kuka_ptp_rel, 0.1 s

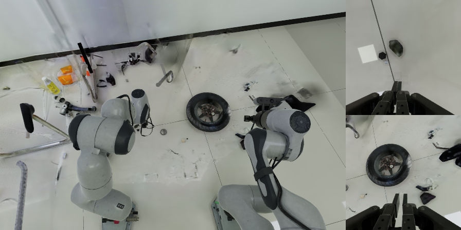R joints -3 -64 -10 -161 -4 126 -6, 353 -370 396, 49 1 -87, -4 -100 -3, 10. L joints -19 20 4 -133 -8 154 -97, 503 177 38, 1 -3 -100, 100 -1 1, 3. Camera -99 34 1256, 48 -3 -88, -1 -100 2

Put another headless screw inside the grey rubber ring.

R: GRIP(10.1)
L: PTP_REL {A1 -0.79, A2 0.04, A3 -0.70, A4 0.12, A5 0.45, A6 -0.15, A7 0.32}
L: GRIP(0.0)
